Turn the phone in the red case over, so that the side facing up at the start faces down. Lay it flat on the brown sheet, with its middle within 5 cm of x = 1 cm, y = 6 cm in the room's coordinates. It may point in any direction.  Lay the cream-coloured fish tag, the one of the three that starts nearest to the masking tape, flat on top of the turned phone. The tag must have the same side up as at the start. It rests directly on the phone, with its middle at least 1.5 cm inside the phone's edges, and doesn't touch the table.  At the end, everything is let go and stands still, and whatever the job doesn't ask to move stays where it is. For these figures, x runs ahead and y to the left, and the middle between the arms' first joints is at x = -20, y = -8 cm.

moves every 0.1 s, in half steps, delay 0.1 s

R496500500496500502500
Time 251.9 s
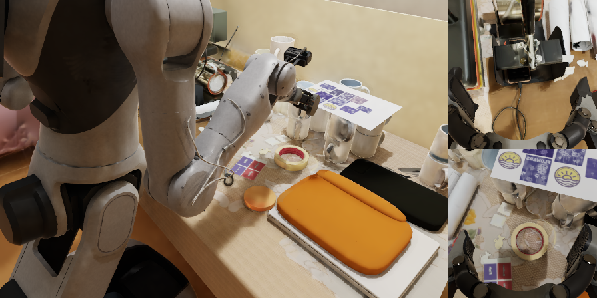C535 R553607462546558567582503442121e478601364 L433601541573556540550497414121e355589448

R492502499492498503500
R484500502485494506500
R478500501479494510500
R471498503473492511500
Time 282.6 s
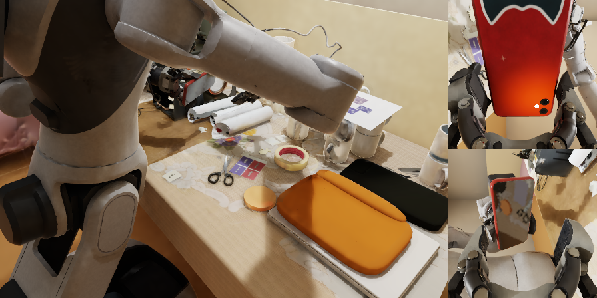C535 R503603484423527557533594500086e541559375 L479608476592528473522405477087e362591442

R519512488497480470494e504488519 L467526504526510523490
R519512488497478470500e504490521 L468526502524510523490
R519508492497480470494 L470526503524508523490
R519510492497480470500 L470526503526508523490
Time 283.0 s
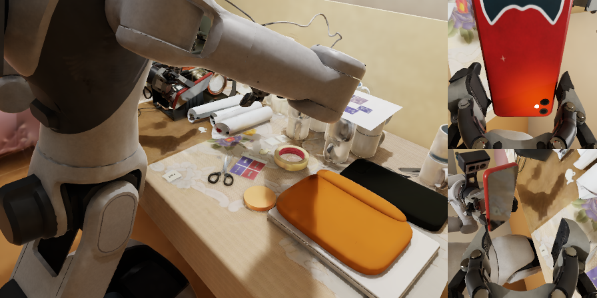C535 R506606481423544545551586504080e542556378 L473613478585545474534414462087e357590447

R517512488497478470494 L468526502526510523490
R517512488497478470500 L468526502524510523490
R517510490497478470495 L467526504524508523490
R517512490497478470500 L469524505526508521490
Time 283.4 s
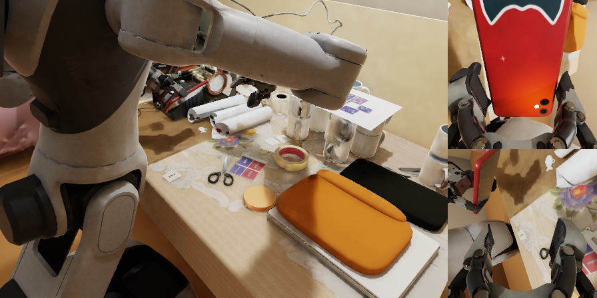C535 R511610478430564531570570513073e543552383 L465619479573565479546431444087e352588453

R516512488499478470494 L469524505524510521490
R516512488497478470495 L470526503524510523490
R514512485497478470494 L469526505526508523490
R514510487497478470500 L470524503524508523490e482488548
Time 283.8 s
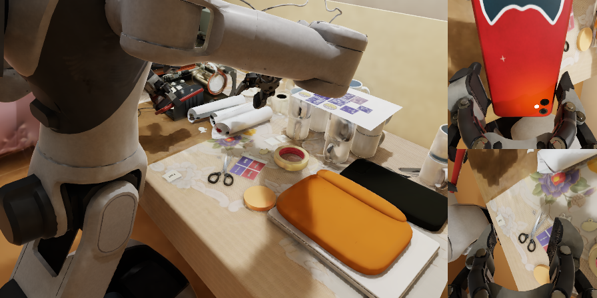C535 R515613475443579520581553523067e544548386 L459625480560579488552450430087e349587459

R514512485497478470494 L469524505524510523490e484486554
R514512487497478470500 L469524506526510523490
R514512485497478470494e504466517 L469524505526510521490
R514512487497476470500e504462517 L470524503524510521490
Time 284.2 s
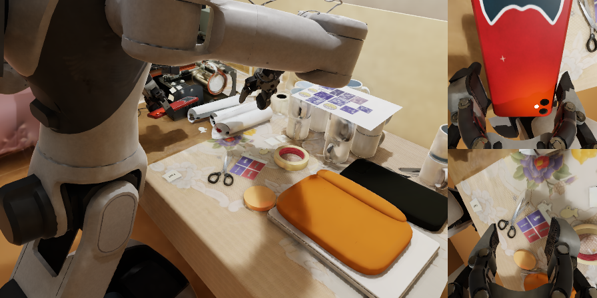C535 R518616472459591511587535535060e544544389 L452630481545589500554472420087e347585468

R518512486496476467494 L469526505524508523490e502492551
R516512486495478469500 L471526505524508523490e506492553
R514512485497478470495 L470530501518510518490
R514512485497478470500 L472536495512506516490
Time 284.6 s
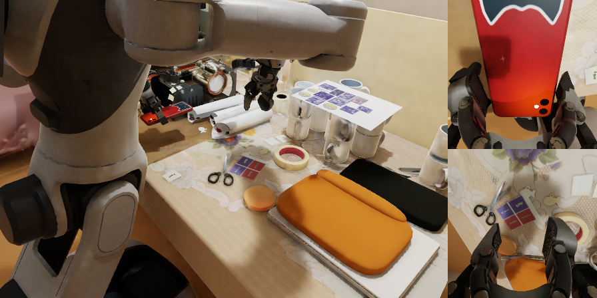C535 R523619469481598504586515549054e545539392 L445636482532594511551493415087e347584475

R514520487497476473500e498474518 L471544493507502513490
R515526490497476475500e497474522 L474548485501502510490
R521544496498476480500 L475546487499500508490e493492507
R518558502499476488500 L477542487497500508490e493492509
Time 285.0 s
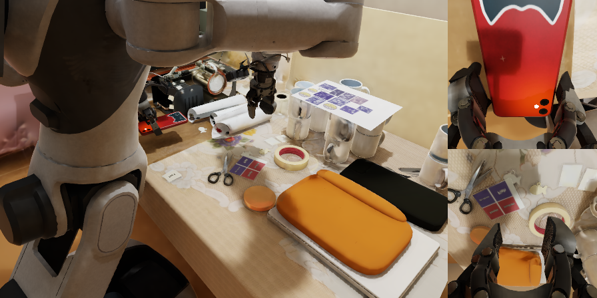C535 R527624468499600501578500563053e544537395 L440644479525596512551498414087e347583475

R518570502496480496500 L485528494
R516568504496484500500 L490516499
R513560506498486500500 L492510499
R506536503500492500500 L494506499
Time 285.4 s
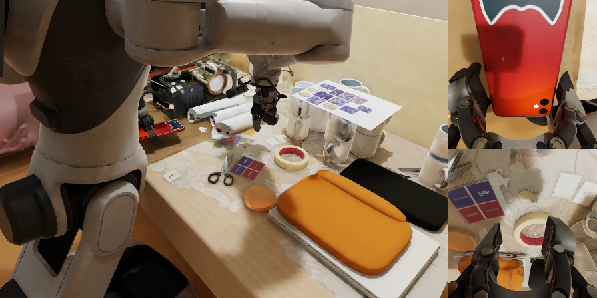C535 R530635469501600501569499572053e543540398 L438648478524596512551498414087e346582476

R504530500498494502500 Le502498514
R506530503498492502500 Le504498517
R506530501500494500500 L500502504
R504526500500494500500 L500502502
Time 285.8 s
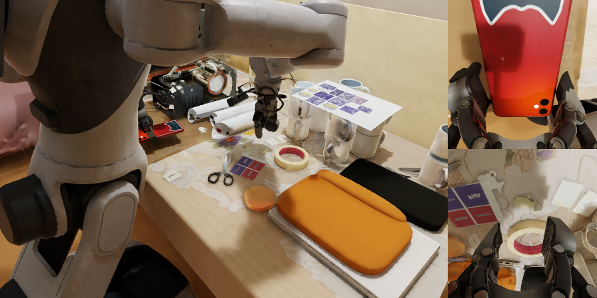C535 R532642470501600501565499576053e541543400 L438649478523597512551498414087e346582477

R504522500
R504518500498496500500
R502514500
R502514500
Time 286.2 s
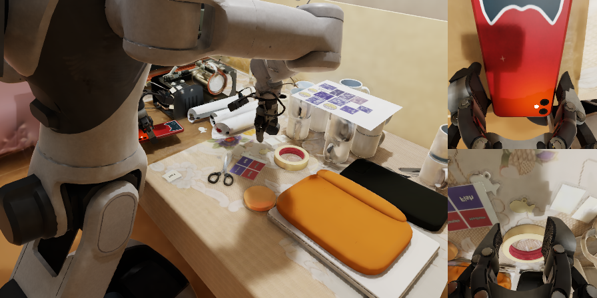C535 R533645471501600500563499578053e541545401 L438649478523597512551498414087e346582478

R502514500500496500500
R502516500 Le505498513
R500510498 Le505498513
R498506498
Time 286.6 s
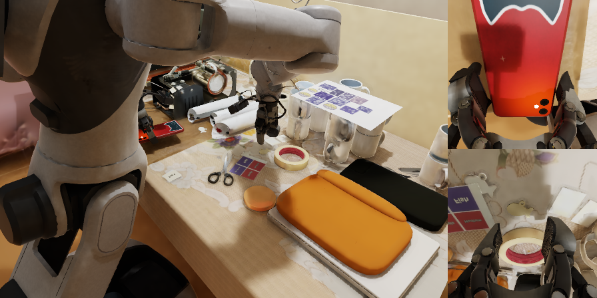C535 R533647471501600501561499579053e540546402 L438649478523597512551498414087e346581478

hold
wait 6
L500504500
L500510500500500502490
L500512500
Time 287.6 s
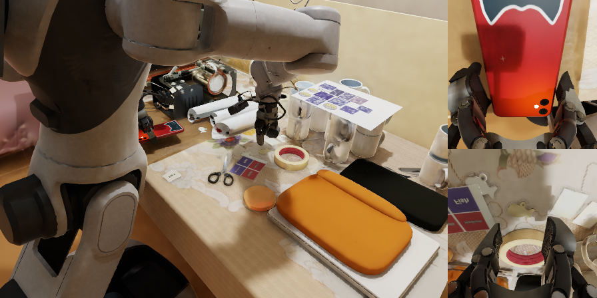C535 R533648471501600500561499579053e540546402 L438649478523597512551499414087e346581479

L502512500
L502512498
L502512498
L500512496
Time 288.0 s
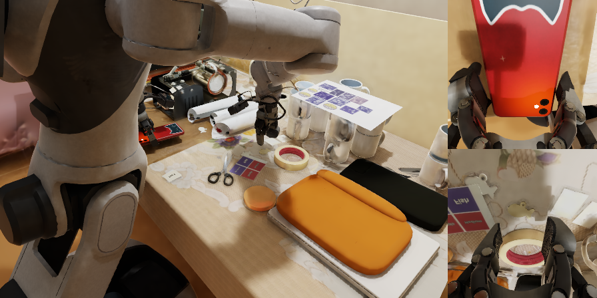C535 R533648471501600500561499579053e540546402 L438652478522597512551499414087e346582479

L500512496
L500512496
L500512496
L500512496
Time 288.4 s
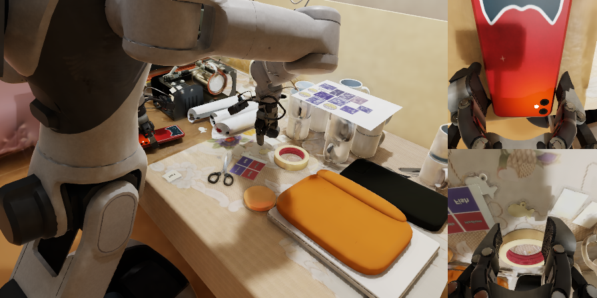C535 R533648471501600500561499579053e540546402 L438654479522597512551499414087e347582478

L500512496
L500510496
L498508496
L498508496
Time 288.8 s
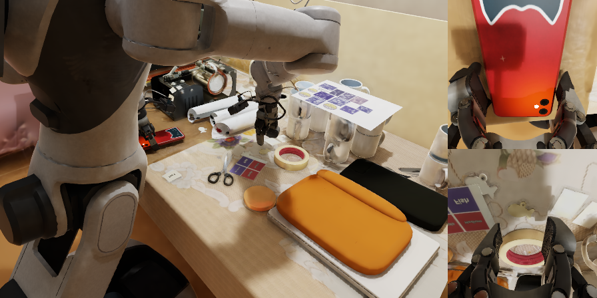C535 R533648471501600500561499579053e540546402 L438656478522597512551499414087e347583477

L500508496
L500506496
L500506496
L500506498
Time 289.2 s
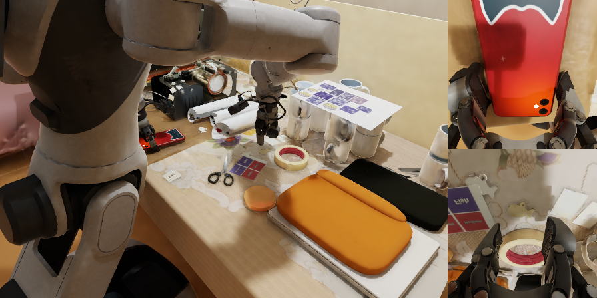C535 R533648471501600500561499579053e540546402 L438658478522597512551499414087e347583477

L500506496
L500500500
L500500500
hold
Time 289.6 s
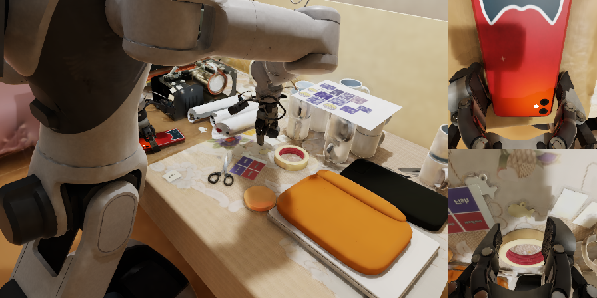C535 R533648471501600500561499579053e540546402 L438658479523597512551499414087e347583477

hold
L500500498500500500514
L500500498500500500511
L500502498500500500509
